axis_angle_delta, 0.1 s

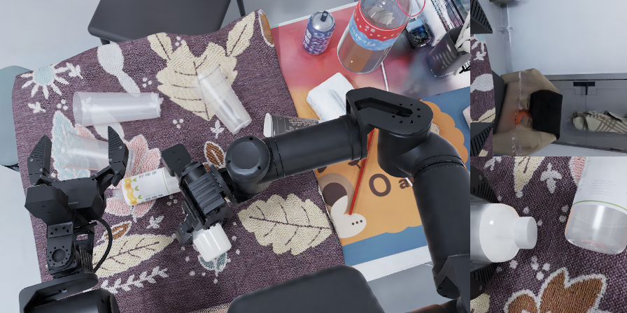R 259 81 24, -20 15 -97, 22 -96 -20, 71. L 480 234 265, 95 -15 -26, -16 -99 0, 108. Camera 159 40 1030, 23 -7 -97, -30 -95 0

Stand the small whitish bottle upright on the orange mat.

right position: 0.2 -0.1 2.1; rotation: -0.96 0.27 0.02 0.1; gripper: 6.5
